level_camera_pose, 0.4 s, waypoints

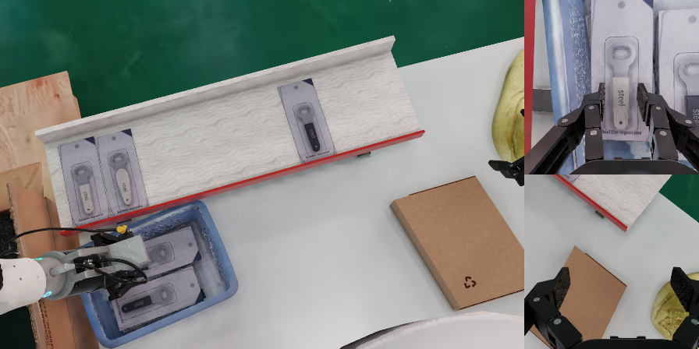R 380 906 320, -44 85 31, 58 0 82, 97. L -232 1150 166, 35 91 23, 33 11 -94, 33. Camera 1201, 0 96 28, 100 0 0
R595727330456585531558500582097 L442787291535591523533511406033

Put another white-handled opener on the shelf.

L443789292536591523533511406000
